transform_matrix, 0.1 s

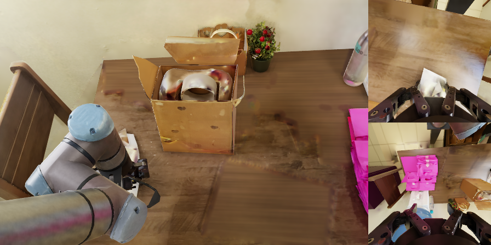R 378 -373 431, 48 1 -88, 1 100 2, 87. L 370 271 17, 7 2 -100, -24 97 0, 68. Camera 4 9 814, 57 13 -81, 8 -99 -10
right matrix: -0.878 0.014 0.479 0.378 0.020 1.000 0.007 -0.373 -0.479 0.016 -0.878 0.431; gripper: 0.087
left matrix: -0.969 -0.237 0.068 0.370 -0.237 0.971 0.021 0.271 -0.071 0.004 -0.997 0.017; gripper: 0.068

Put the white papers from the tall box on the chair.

left matrix: -0.969 -0.238 0.068 0.369 -0.237 0.971 0.021 0.271 -0.071 0.004 -0.997 0.016; gripper: 0.088
